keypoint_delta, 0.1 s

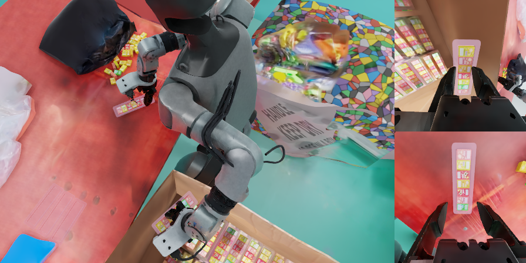R -176 1015 595, -20 97 -13, -42 3 91, 55. L -65 915 176, -48 84 26, -55 -51 66, 29. Camera 1047, 0 91 42, 100 0 0

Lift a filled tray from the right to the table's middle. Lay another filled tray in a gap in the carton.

R507494512493496490493498499 L510520490519521477511503495
